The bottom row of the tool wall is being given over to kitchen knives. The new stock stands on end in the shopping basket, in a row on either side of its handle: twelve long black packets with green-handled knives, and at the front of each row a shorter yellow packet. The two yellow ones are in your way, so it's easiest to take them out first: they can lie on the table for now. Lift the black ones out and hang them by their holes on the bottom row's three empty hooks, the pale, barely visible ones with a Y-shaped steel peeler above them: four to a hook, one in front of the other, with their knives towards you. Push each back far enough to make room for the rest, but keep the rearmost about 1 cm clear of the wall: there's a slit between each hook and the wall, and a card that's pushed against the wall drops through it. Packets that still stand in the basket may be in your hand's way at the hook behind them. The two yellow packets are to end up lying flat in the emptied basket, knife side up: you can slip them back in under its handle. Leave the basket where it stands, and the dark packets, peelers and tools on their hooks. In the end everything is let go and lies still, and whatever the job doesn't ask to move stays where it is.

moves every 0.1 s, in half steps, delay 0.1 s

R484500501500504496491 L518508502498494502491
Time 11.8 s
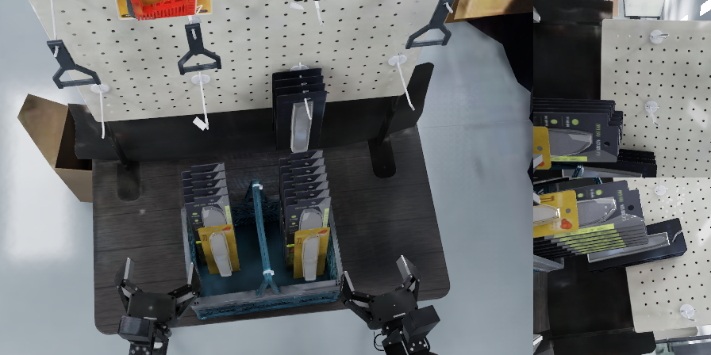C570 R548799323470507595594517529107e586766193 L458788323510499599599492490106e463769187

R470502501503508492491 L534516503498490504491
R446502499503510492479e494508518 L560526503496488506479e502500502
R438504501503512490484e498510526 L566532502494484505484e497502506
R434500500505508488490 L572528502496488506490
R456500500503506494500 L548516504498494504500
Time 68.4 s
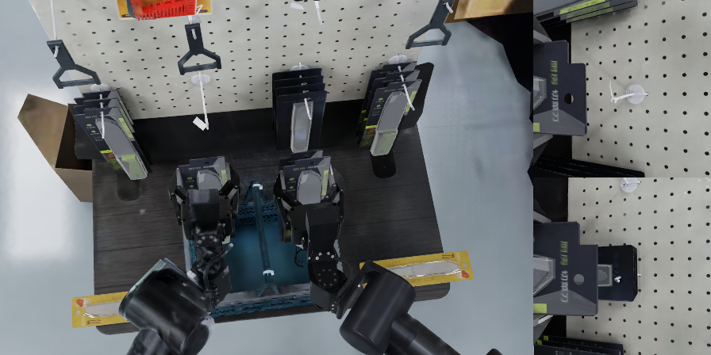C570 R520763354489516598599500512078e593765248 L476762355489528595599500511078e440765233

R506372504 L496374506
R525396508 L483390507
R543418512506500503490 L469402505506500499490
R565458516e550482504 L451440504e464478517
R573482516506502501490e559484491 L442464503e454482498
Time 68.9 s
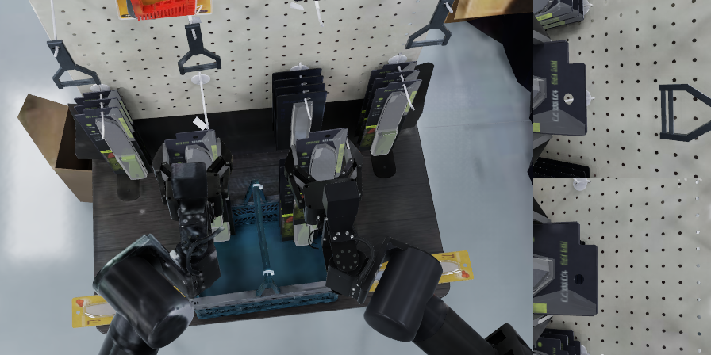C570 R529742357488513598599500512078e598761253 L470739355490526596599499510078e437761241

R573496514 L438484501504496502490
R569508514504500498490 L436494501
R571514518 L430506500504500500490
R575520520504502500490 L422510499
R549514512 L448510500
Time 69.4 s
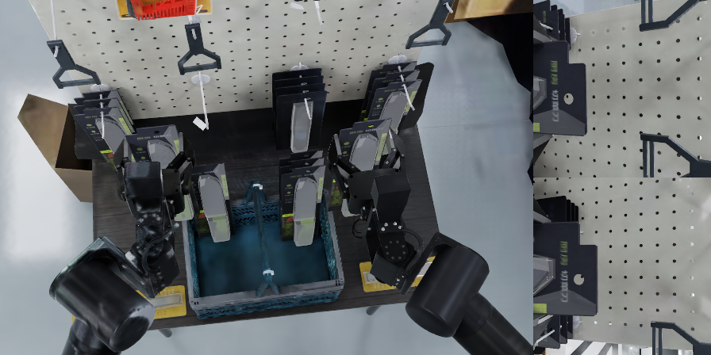C570 R544743361488510599599500513078e609758249 L456739356491523597600499510078e428759237

R543522518504504498490 L451516504504498500490
R546530526506502499490 L447522508508500499490
R559542533506502499490 L427532506506496503490
R538526519 L456522502
R534530521504502498490 L461526507504498502490
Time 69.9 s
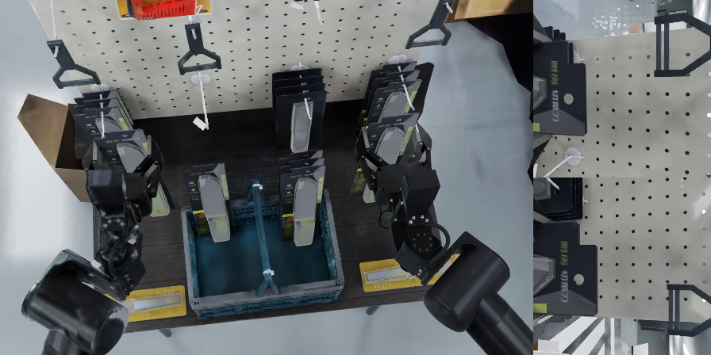C570 R555750366489506599599499511078e614757245 L445744357490520597599498510078e422758229

R537534531508502501490 L459534515510500501490
R543550536506504499490 L451550514508498503490
R530536525 L467540509
R518532520 L477534510504498502490
R512526519504500500490 L483528513
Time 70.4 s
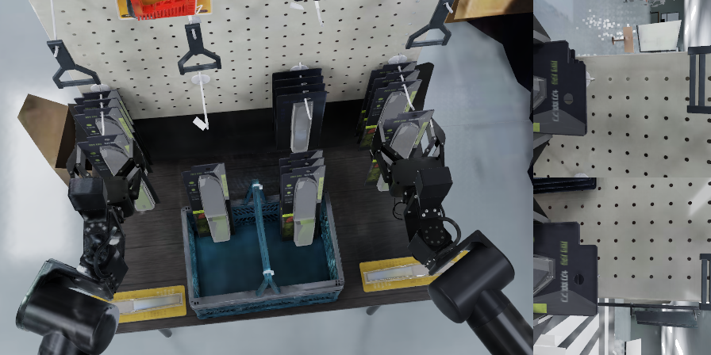C570 R562759373490501599599498510078e612758244 L437752361491513599599498510078e421758225

R511526517e482512500 L487534511
R509522515 L491524509502500500490
R509516511 L491516507
R509512511 L492514505
R505508508504500500490 L492512505
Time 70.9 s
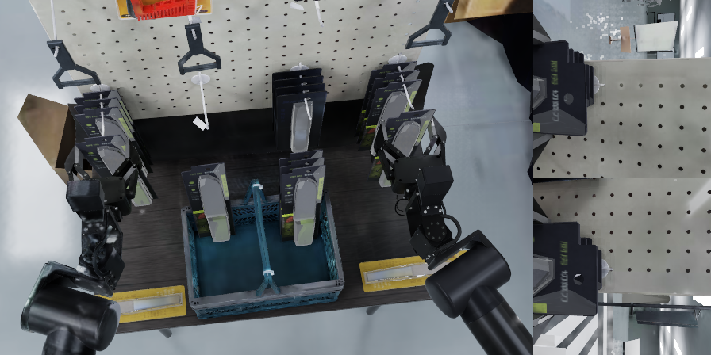C570 R564765376490500599599498510078e610759245 L435758362491512599599497510078e422759225

R503506508 L494510505504500502490
R503510508 L493508507
R505508508 L494510505
R503504506 L496504504
R500498502 L498496502
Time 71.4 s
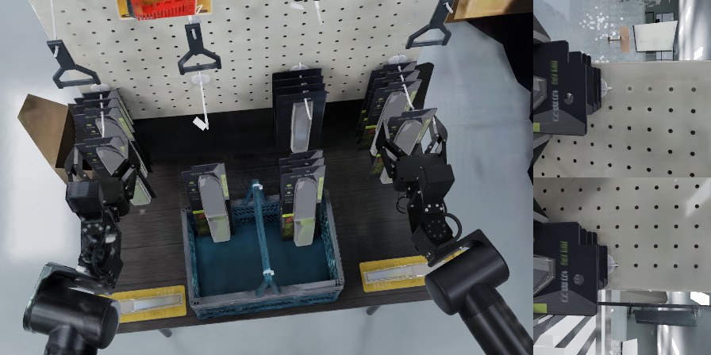C570 R565767378490499599599498510078e609760245 L434761364491511599600497509078e423760225

R498494500 L500494502
R498496500 L498496502
R498496500 L498496502
R498496500 L498496500
R498496500 L500496500
hold
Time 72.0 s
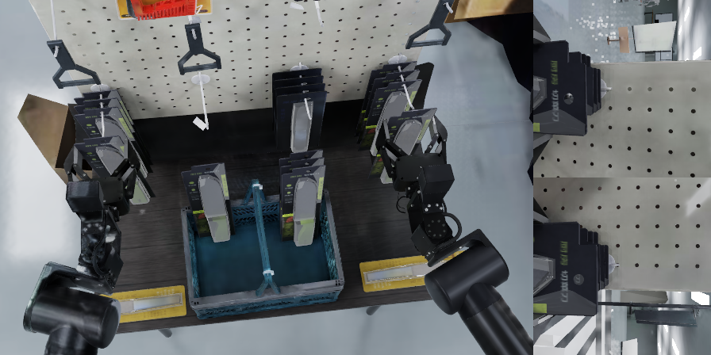C570 R565767378490499599599498510078e608760246 L434761364491511599600497509078e423760226

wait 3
R499502506 L500502504
R497504510 L497504510
R497508514 L497508514
R497510516 L497508514
R497510516 L499510514
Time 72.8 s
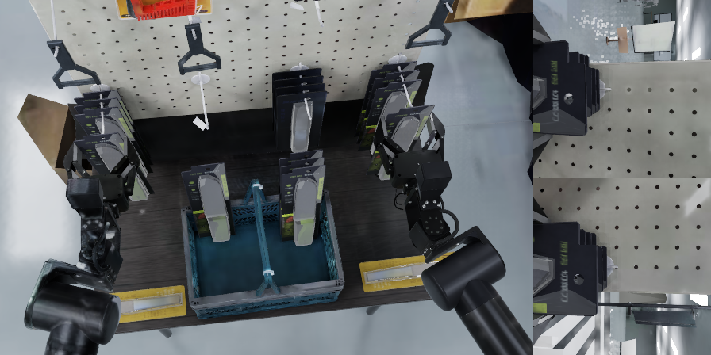C570 R564767380490498599599498510078e606760247 L433761366491511599600498509078e424760227

R497510514 L497510516
R499512516 L496510518
R498514520 L496512520
R498512522 L496512522
R496508520 L496510520
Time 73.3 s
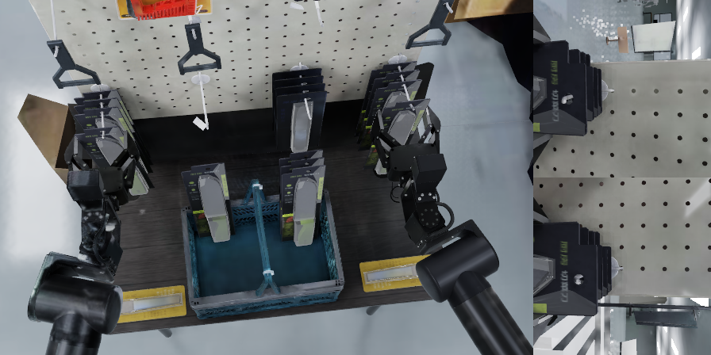C570 R563770385490499599599498510078e603760250 L433764370491511599600498509078e426760231

R498506518 L496506518
R499504510 L499504510
R499504510 L499502510
R499504512 L497502512
R499502514 L497502516
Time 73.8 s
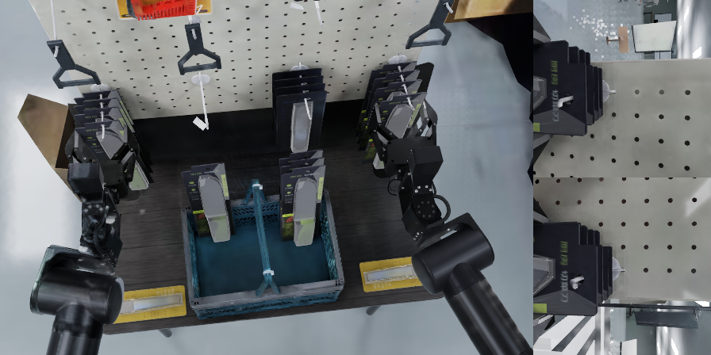C570 R562770388490499599599498510078e601760254 L432765374491511599600498510078e427759234

R499502516 L499504516
R499502510 L499504510
R500502504 L500502504
hold
hold
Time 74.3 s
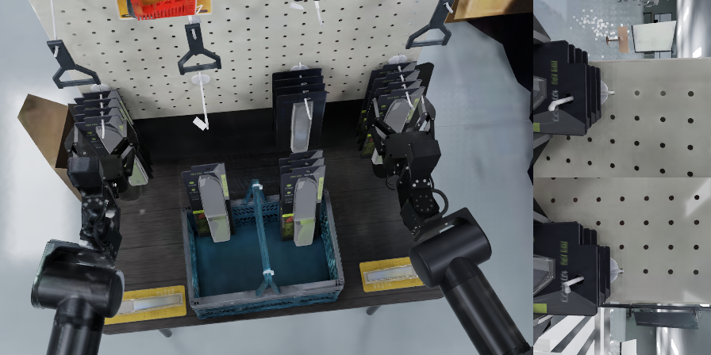C570 R562770390490499599599498510078e599759255 L432765375491511599600498510078e428759236

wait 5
R500500500500500500514 L500500500500500500514
R500500500500500500513 L500500500500500500514
R500500500500500500511 L500500500500500500512
hold
hold
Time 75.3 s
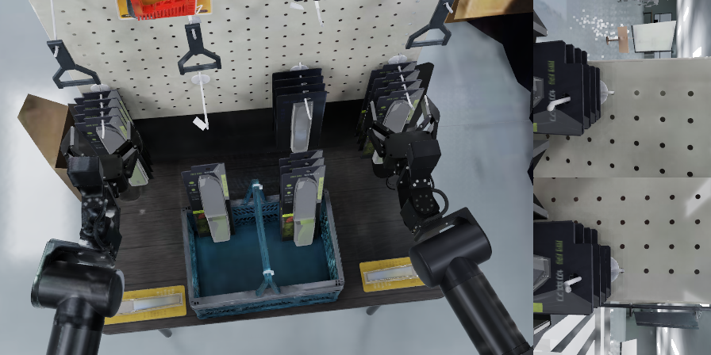C570 R562770390490499599599498510090e600760254 L432765375491511599600498510091e427759235

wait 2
R504502476 L501502484
R506504454498502502500 L505502468
R517514441489508509500 L512514449496498500500
R521516440485512515500 L523522440494498499500
R518510459489510509500 L522520456
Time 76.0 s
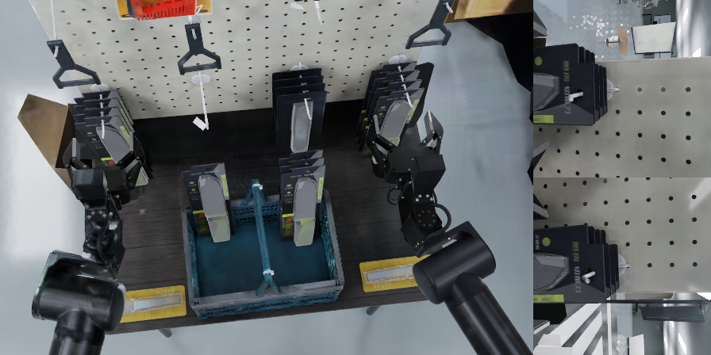C570 R565772380495504600600504505090e604761248 L435766367490512599599499510091e426760229

R517514463487510511500 L526526458492500497500
R524516460483514517500 L532534453490500497500
R519512466487510513500 L531530461490500497500
R519512464487512513500 L534534459490500497500
R526518458483516517500 L540532453490500497500
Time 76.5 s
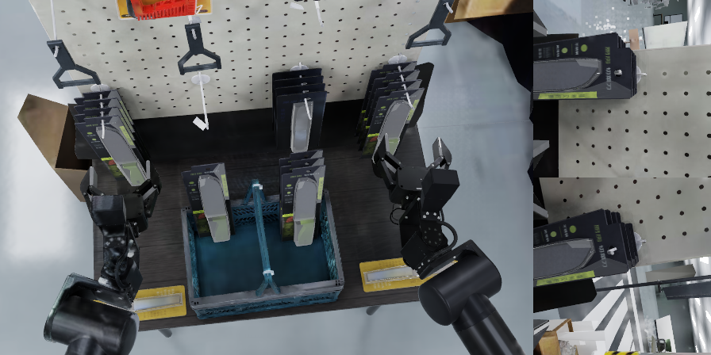C570 R569775371504516599599515493090e606763239 L441772358489518598599499511091e426762221

R517514465485510513500 L535532461490502497500
R519514464485512513500 L543530468492502497500
R526516454480516518500 L551532466490500499500
R517512465487510513500 L542526474492500499500
R517510467489510511500 L545516486496500500500e529514494
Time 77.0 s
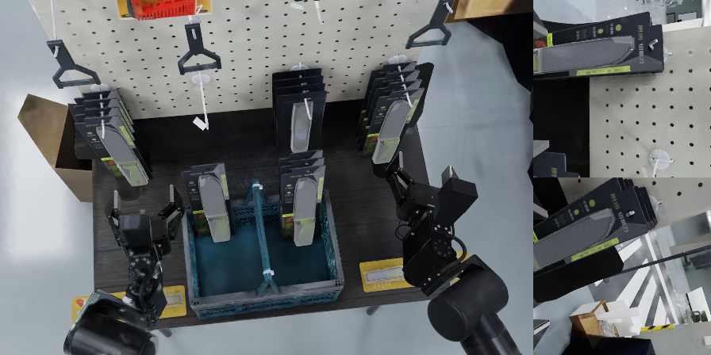C570 R575780361512533594594527478090e607764232 L452780349489525596599500511091e430765217

R522516460483514517500 L557520489494498499500e538518501
R515512469487510511500 L551518490
R512506479491508507500e489506483 L548510498
R510508481491506507500e487506483 L550508506
R512506481493506507500 L558512505496502500500
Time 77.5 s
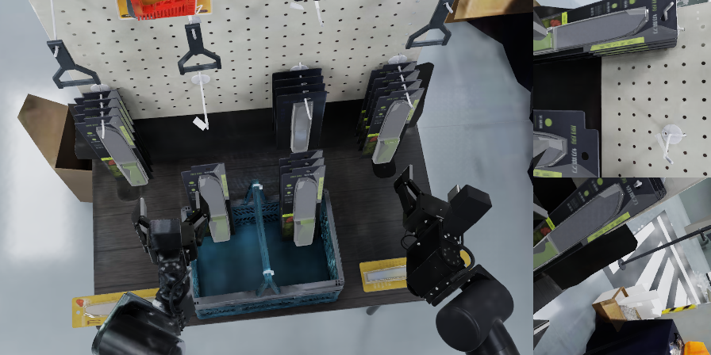C570 R577783354516543589589532469090e606765228 L464783348489528595599500512091e435767217

R509504489496504504500 L530506503
R503502494 L524502504
R502500496498502502500 L524504504
R502500496 L528506502
R502500496 L520504504
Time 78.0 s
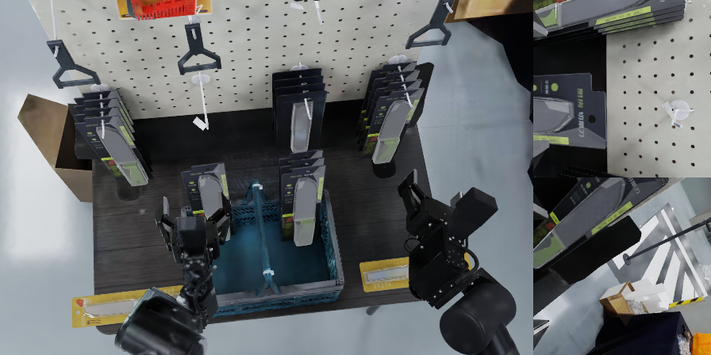C570 R579783353517545588588533466090e605766227 L471784349489529595599500511091e440769220

R500502496 L518504504
R500502496498500502500 L516502501
L514502501498500500500e495496512
R502500498 L514504501e493496513
R502500496 L514504503
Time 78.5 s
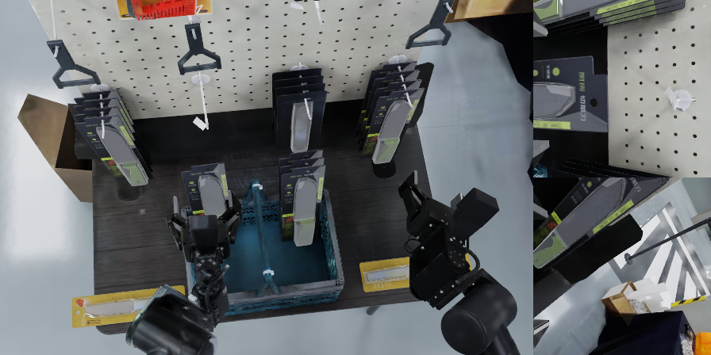C570 R579783352517546587588534466090e605766226 L475785350489529595599501512091e442769222

L510506501
L504502500
hold
hold
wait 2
L501506512
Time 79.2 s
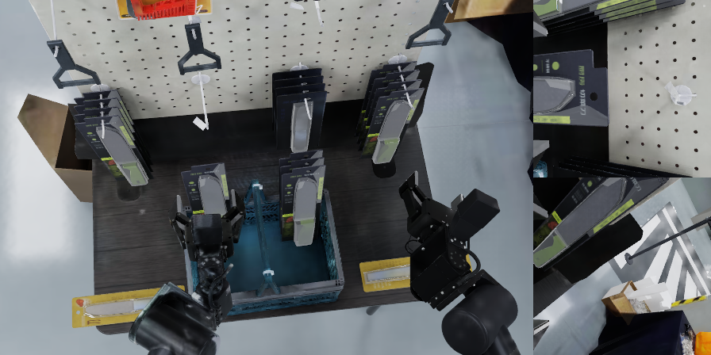C570 R579783352517546587588534465090e605766226 L476785350489530595599500511091e442768224

L498510524
L497512534500498498500
L497510540
L497506532e497492532
L496502522e490490525
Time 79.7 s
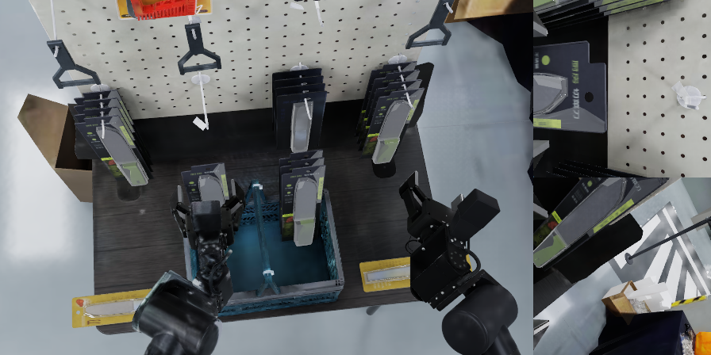C570 R579783352517546587588534465090e605766226 L476788357488530595599499512091e444768228

L497504510500500502478
L500502504500500500478
L500502500500500500484
L500502500500500500492
L500502500500500500492
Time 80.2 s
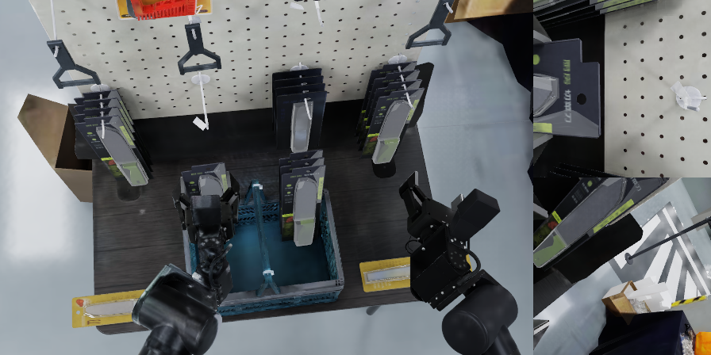C570 R579783352517546587588534465090e605766226 L475788358488530595599499513078e442767231

L500502500500500500492
L500476500
L500452500
L498406502
L496378504
L496362506506500499490
L496362506506500499490
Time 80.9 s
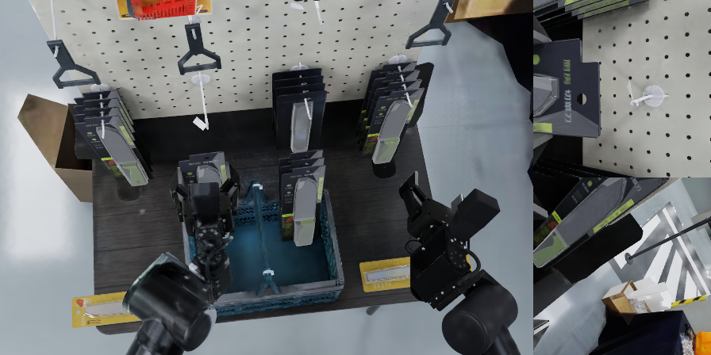C570 R579783352517546587588534465090e605766226 L476768358489531594599500512078e440765235

L496364506506500499490
L497364508508500499490
L503402530518502500490e490476543
L509440553526502498490e485480531
L504514543518502502490
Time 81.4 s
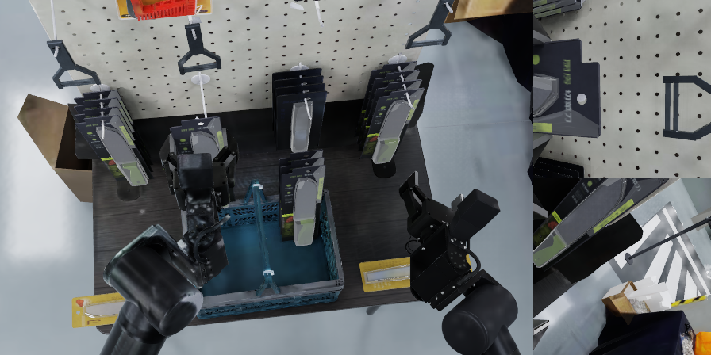C570 R579783352517546587588534465090e605766226 L476743363490521597599497511078e440761244

L504552526510502501490
L501566514504500502490
L501558506
L500546502
L498538500
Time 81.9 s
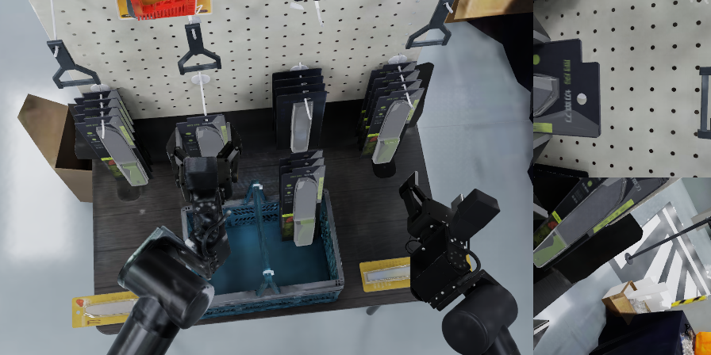C570 R579783352517546587588534465090e605766226 L477755367491516598599497509078e439762242

L498530500
L498522500
L500518500
L500514500e492496499
L500514500e490496501
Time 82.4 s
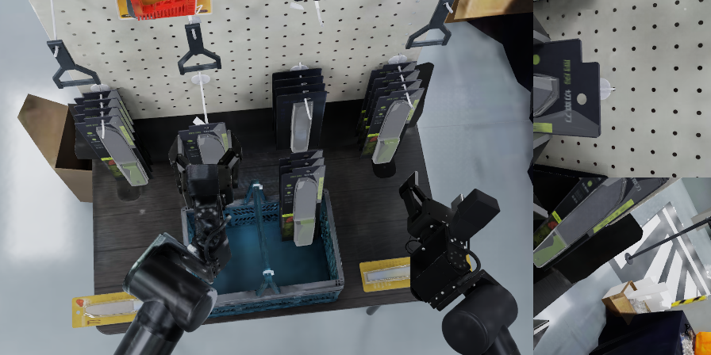C570 R579783352517546587588534465090e605766226 L477762367491516598599497510078e440763240

L498514500
L500512500
L500508500
L500504500
hold
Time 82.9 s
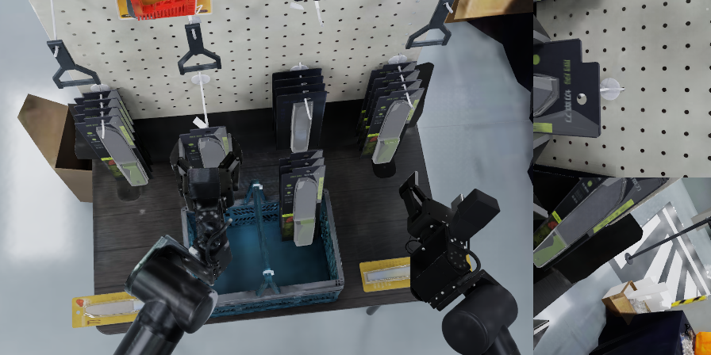C570 R579783352517546587588534465090e605766226 L477764367491516598599497510078e439762240

hold
hold
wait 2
L498502504
L497506510502500502490
L495508514
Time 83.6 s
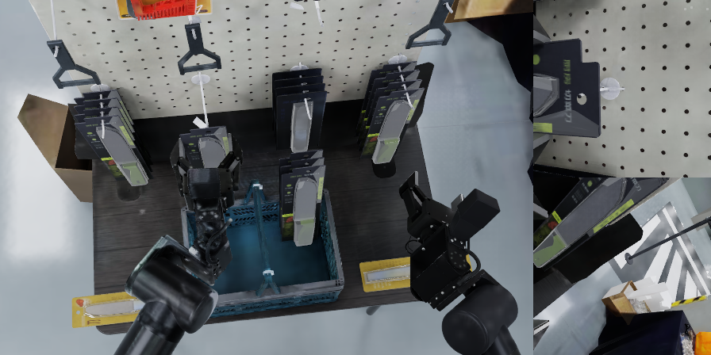C570 R579783352517546587588534465090e605766226 L477765368491516598600498510078e439762241

L497508516
L496506518
L498508518
L498508522
L498510526
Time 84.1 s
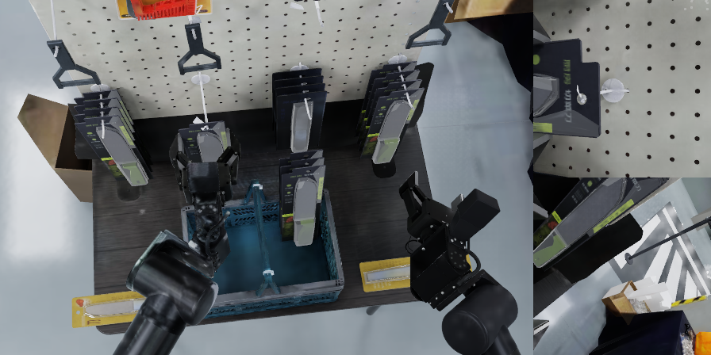C570 R579783352517546587588534465090e605766226 L476768372491515598600498510078e441761244

L493504536e501484530
L492500543e503480538
L492498547
L494500546
L497498530
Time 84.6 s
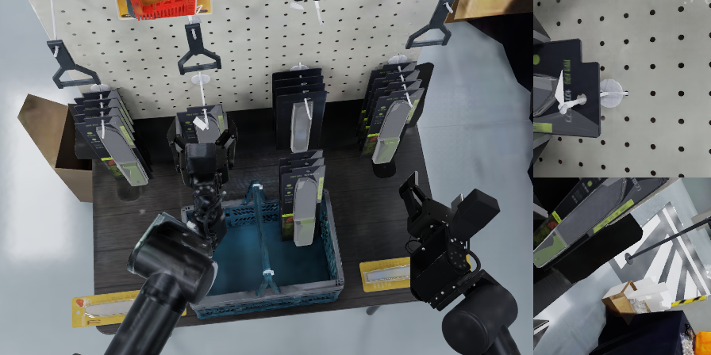C570 R579783352517546587588534465090e605766226 L475769382491515598600498509078e443758250

L496496526
L496498526
L494498526e498480526
L496496522e494480524
L496498518
